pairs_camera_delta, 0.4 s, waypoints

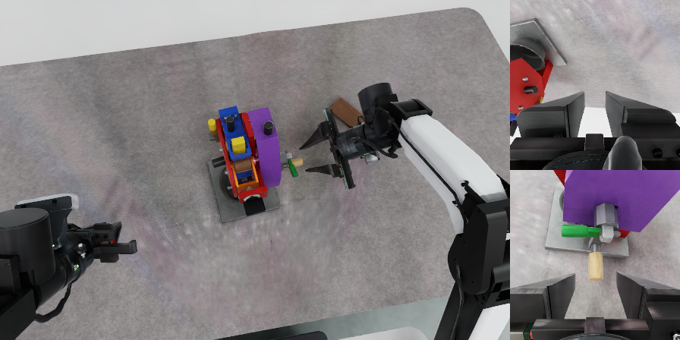R 113 -24 721, -74 27 62, -25 -96 12, 45. L -239 94 546, 13 -23 96, -99 3 14, 22. Camera 748, 0 -39 -92

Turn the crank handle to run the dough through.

R: position x=-17 y=+6 z=+17 rotation rx=+0.2 ry=+0.1 rz=-0.3 grip=+1 | L: position x=+0 y=+0 z=+0 rotation rx=+0.0 ry=-0.1 rz=+0.0 grip=+1
